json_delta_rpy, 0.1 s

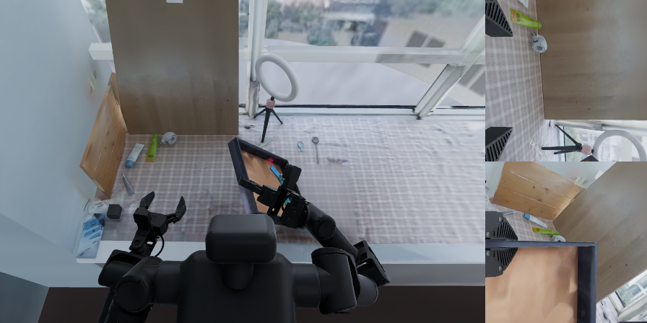R 376 -18 282, 63 62 -46, 17 -69 -70, 9. L 370 263 193, 95 -17 -26, -17 -99 2, 108. Camera -128 -1 1215, 53 -1 -85, 0 -100 2

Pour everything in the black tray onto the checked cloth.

{"right": {"position": {"x": 4.7, "y": 7.8, "z": 13.1}, "rotation": {"roll": 2.6, "pitch": 0.6, "yaw": 0.8}, "grip": 0.00}}
